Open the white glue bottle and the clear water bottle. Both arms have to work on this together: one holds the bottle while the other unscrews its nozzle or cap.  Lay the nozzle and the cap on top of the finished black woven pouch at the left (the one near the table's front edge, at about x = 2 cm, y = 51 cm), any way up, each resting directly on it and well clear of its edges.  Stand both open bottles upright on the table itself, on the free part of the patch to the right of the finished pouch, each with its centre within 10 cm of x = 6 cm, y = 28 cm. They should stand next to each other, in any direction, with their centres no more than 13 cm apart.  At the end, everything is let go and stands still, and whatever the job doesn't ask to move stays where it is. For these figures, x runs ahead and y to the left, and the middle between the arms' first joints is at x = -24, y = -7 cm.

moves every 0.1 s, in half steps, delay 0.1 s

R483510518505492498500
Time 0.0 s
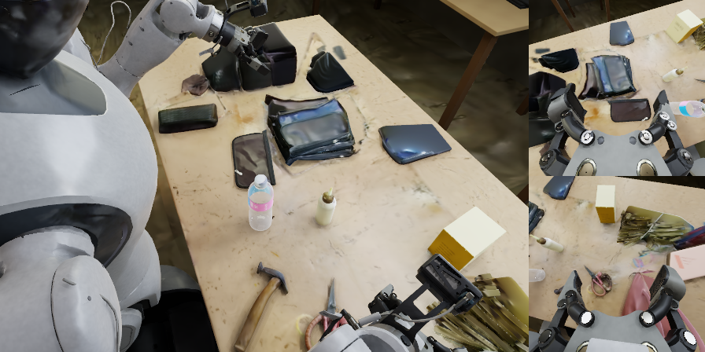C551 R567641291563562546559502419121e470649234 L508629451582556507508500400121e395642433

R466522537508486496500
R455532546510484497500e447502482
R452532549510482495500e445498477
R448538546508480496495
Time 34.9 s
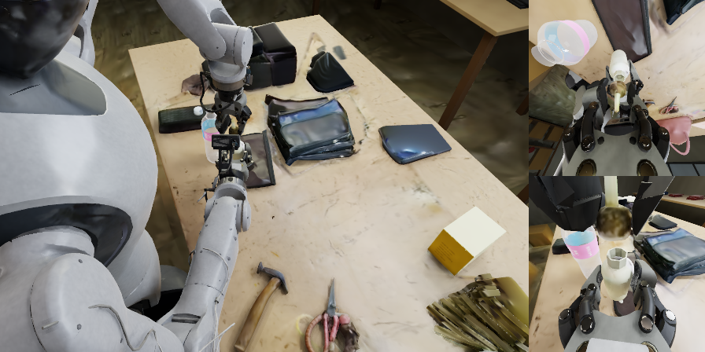C551 R484680421501510599600500499051e469661281 L483660417499600501596501473030e426550445

R485508501 L474444531499510497490e434474496
R487506502500496500490 L465468541499518497490e438470489
R485506501500494500490 L458484555503524499490
R485508501500494500490 L451496555500526500490
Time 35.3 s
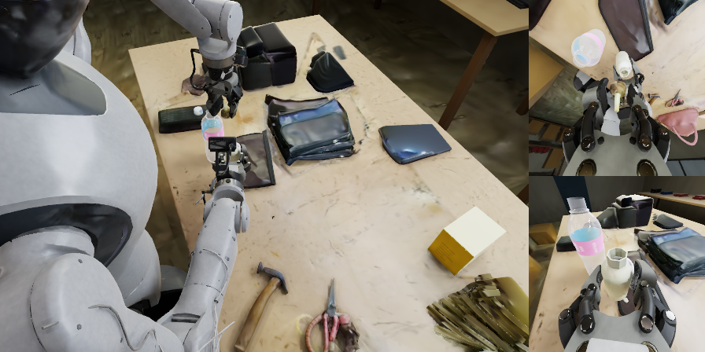C551 R480682421498510599600500502051e469661281 L477652424500600500593500463030e413545445

R487506502500494500490 L453498551498526499490e437496498
R485506501500494500490 L452498553500524500490e453472477
R487506502500494500490 L448498558502524501490
R484506503 L449502557502526501490
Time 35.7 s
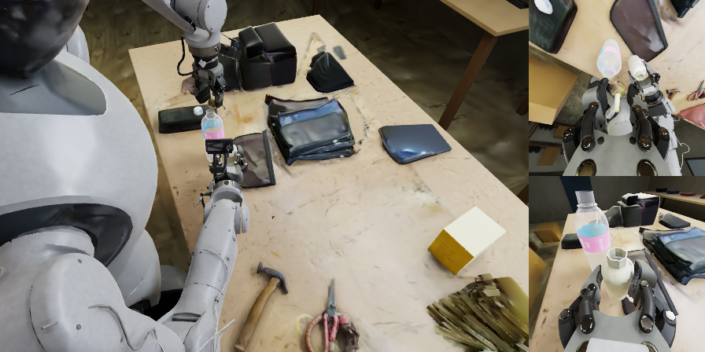C551 R477683421494510599600500506051e469661282 L468651435500600499583499445030e402544444

R486506504500496500490 L449506557502526501490e476470471
R484506503500494500490 L450512555502524501490e483476475
R485508501500494500490 L446516558501524503490
R487506502500494500490 L450524555499524502490
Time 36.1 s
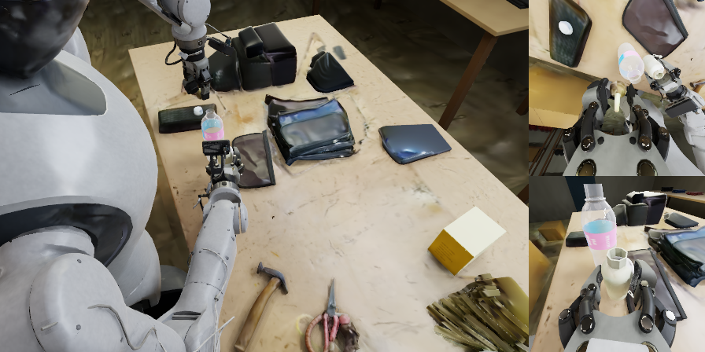C551 R474685422490510599600500510051e469661282 L458653446501600500570499429030e397540440

R485506501500494500490 L452528553502524501490
R487506502501494498490 L455534550502522501490
R484506503 L458536549502522501490
R487506502500496500490 L459544545500522500490
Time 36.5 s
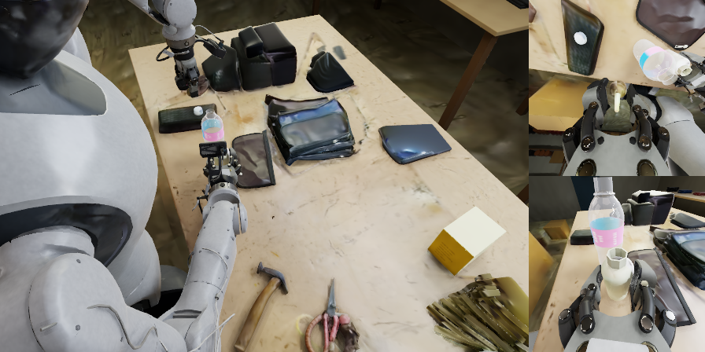C551 R471686422486510599599500514051e470661283 L449659456500600500555500417030e395540440

R487506502500494500490 L460548541499520502490
R491508501 L461552540499520502490
R493506502 L463554540500520500490
R493506502500498500490 L462554538500520500490
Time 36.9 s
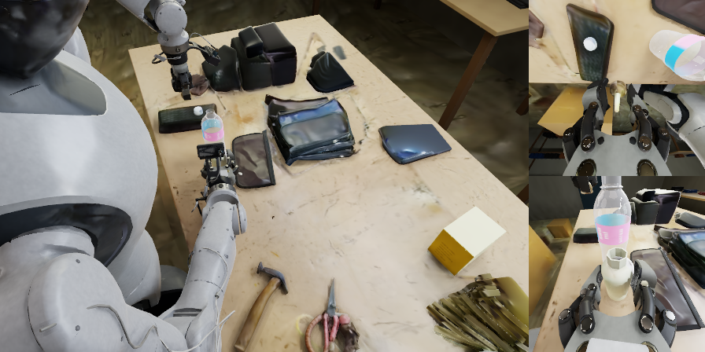C551 R469688422484511598599500516051e470661284 L442669464500600500541500409030e396544443

R493508502 L462554538499520502490
R493508502500496500490 L464554538499520502490
R493506502 L464554538500520500490e514532522
R497506501 L464554538500520500490e512534521
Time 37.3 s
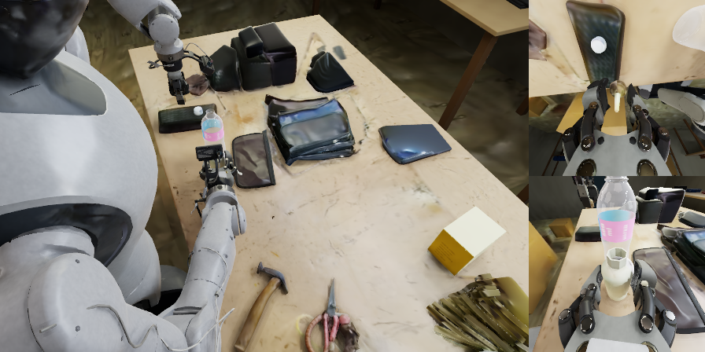C551 R468690422482511598598500518051e470660285 L435679472500600500526500403030e397551448

R499506502 L462554538501518503490
L476534521500510500490
R499502502 L485530514500508500490
L488534517500510500490
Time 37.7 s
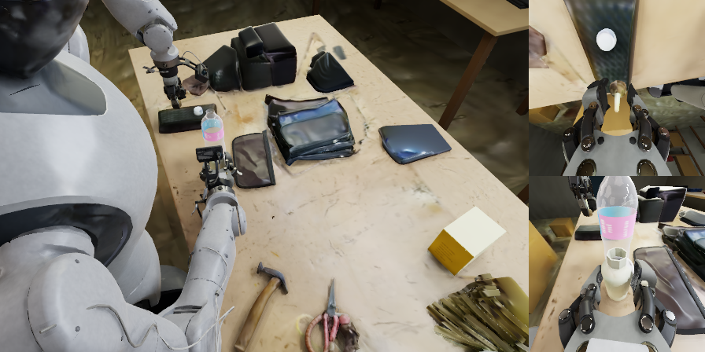C551 R468691422482511598598500518051e470660285 L429688478500600500515500401030e398557451

R500502500 L487532513500508500490
R502502501 L495528509
R500504500 L499526504
L499524502
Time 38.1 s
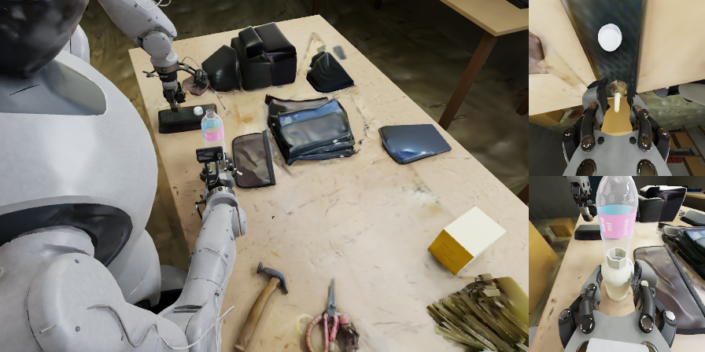C551 R468691422482510598598500518051e470660285 L427694480500600500510500401030e397562453

L499514502
L502512501
L501512503
L500512500e505508504
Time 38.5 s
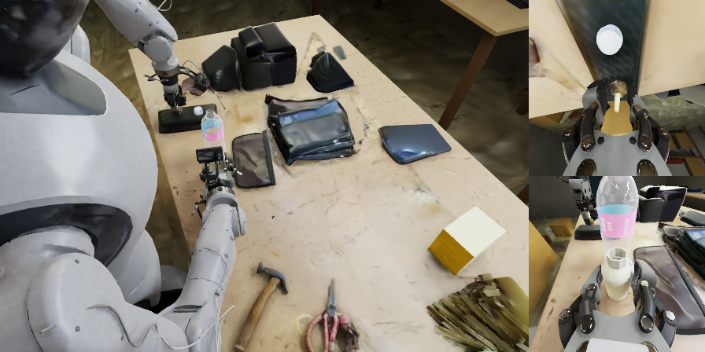C551 R468692422482510598598500518051e470660285 L427697480500600500510500401030e396565455

L499512502e505508504
L499512502
L501510503
R499500502500500500530 L500506500500500500516
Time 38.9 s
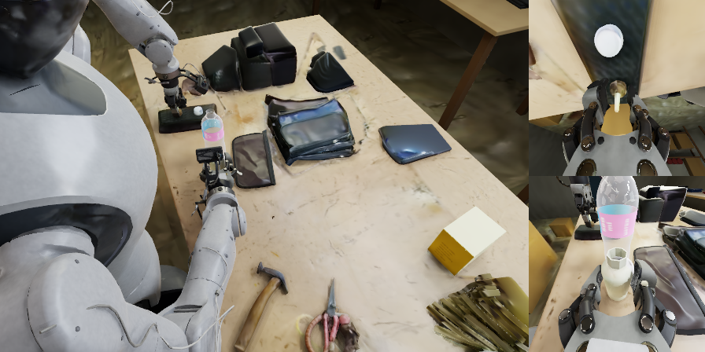C551 R468692422482510598598500519051e470660285 L427699480500600500510500401030e396567455

R500500500500500500530 L500502500500500500516
R500500500500500500523 L500500500500500500512
R500502500500500500506 L499500502
L499500502
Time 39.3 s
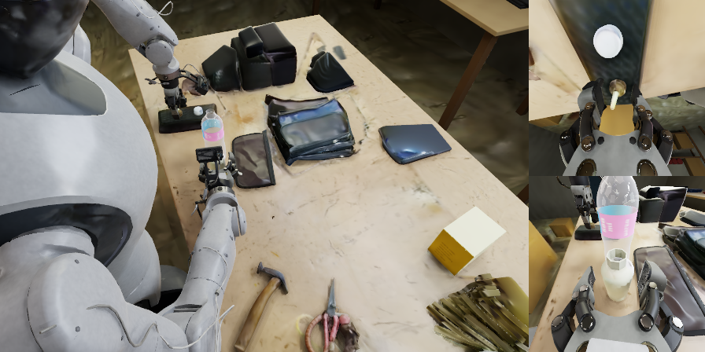C551 R468691422482510598598500519079e470660285 L427700480500600500510500401044e396568455

L500500500
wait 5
R507492473 L500474500
R512484445 L500446500
R516484427 L502428505
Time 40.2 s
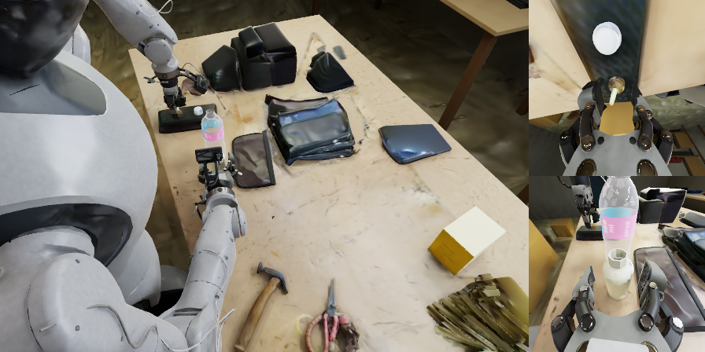C551 R468690419481510598598500519079e470661282 L427697479500600499510499401044e397565454

R515484425 L501428504
R514470435 L501428503
R513460443 L503428503e522436465
R509444455 L503430503e523440463
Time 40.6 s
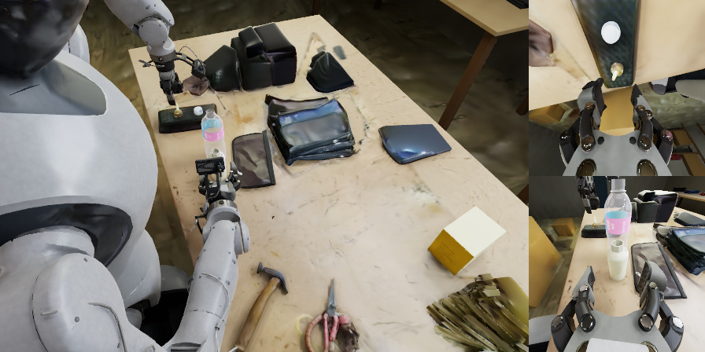C551 R470684407481510598598500519079e471660268 L427683479500600499510499401044e400552449

R509438463 L499434504
R507450475 L499460502
R505470485 L501486503
R504484489
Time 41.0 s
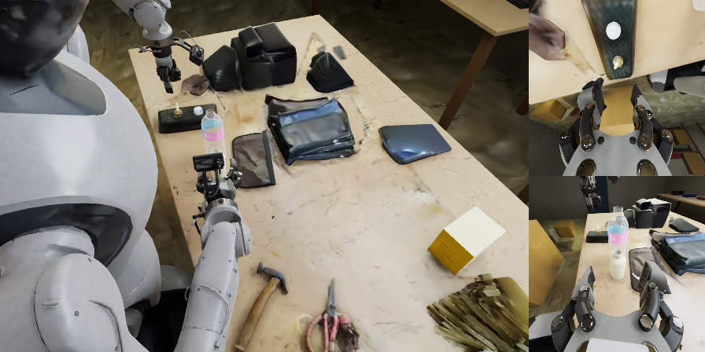C551 R472674400481510598598500519079e473659261 L427672480500600500510500401044e403543443

R503486491
R503488492
R502490494
R504490495
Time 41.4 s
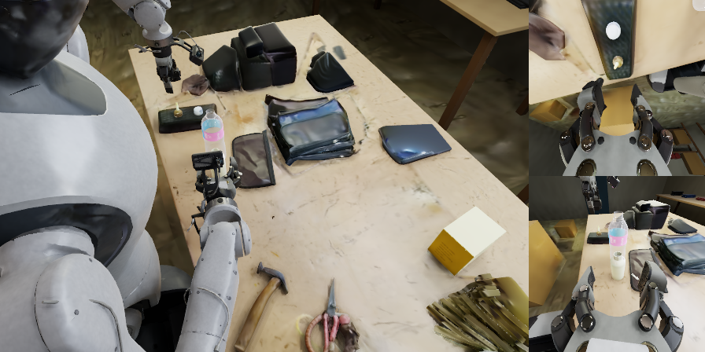C551 R472671399481510598598500519079e473659259 L427672480500600500510500401044e403543443

R504490493
R504492495
R503496497
hold
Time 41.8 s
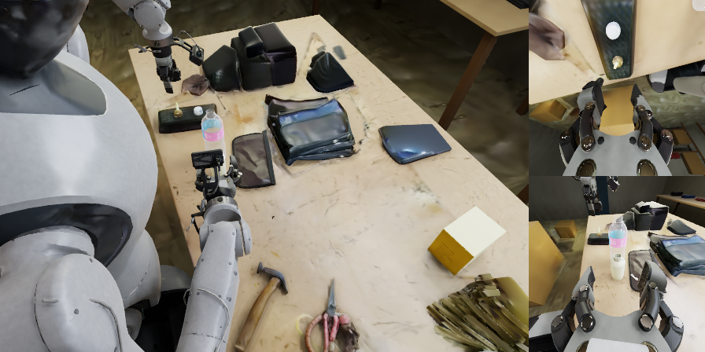C551 R472669398481510598598500519079e473658258 L427672480500600500510500401044e403543443

hold
hold
hold
hold
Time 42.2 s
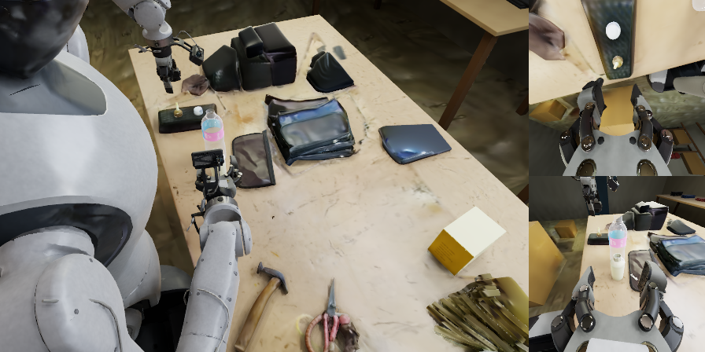C551 R472669398481510598598500519079e473658258 L427672480500600500510500401044e403543443

hold
hold
hold
hold
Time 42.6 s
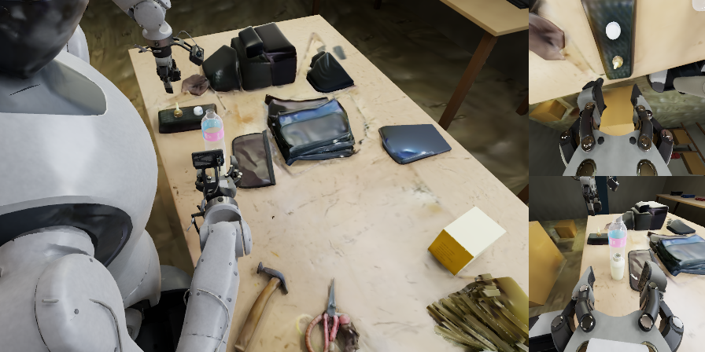C551 R472669398481510598598500519079e473658258 L427672480500600500510500401044e403543443

hold
hold
hold
hold
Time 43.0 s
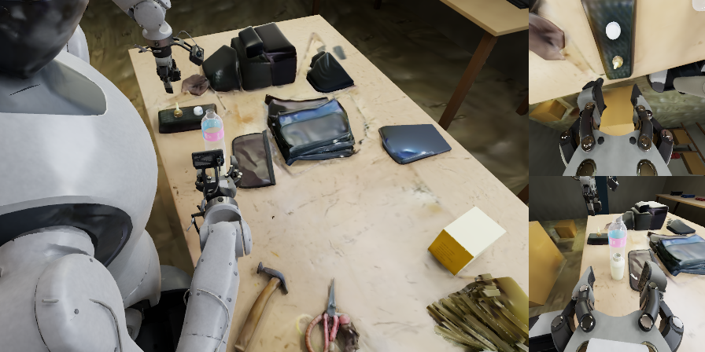C551 R472669398482510598598500519079e473658258 L427672480500600500510500401044e403543443

done
